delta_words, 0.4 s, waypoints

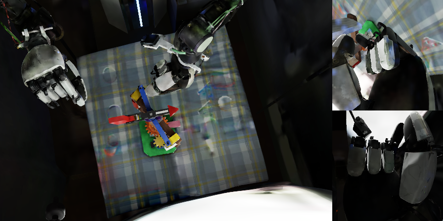R -193 814 190, 89 31 -33, -4 78 63, 4, tips 40 89 68, 40 58 74, 22 77 8, 37 76 -6, 51 75 -20. L -40 970 243, -46 32 -83, 22 95 23, 5, tips 44 -83 64, 42 -50 66, 27 -70 9, 41 -69 -5, 55 -66 -17. Camera 1104, 0 98 20, 100 0 0

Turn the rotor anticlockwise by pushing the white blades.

R right 0 tipaway 0 close 2t500500500i500500500 L left 17 down 2 tipnear 1 ccw 3 tipleft 1 close 2t500500500i500500500
